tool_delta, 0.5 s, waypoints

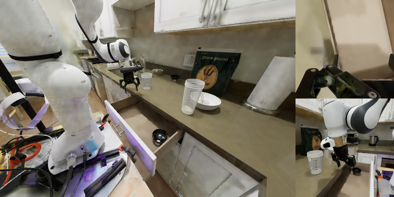R -120 315 630, 16 94 -29, -89 2 -45, 84. Camera 855, 0 51 86, 100 0 0

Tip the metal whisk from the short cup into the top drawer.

R423484473509532490501
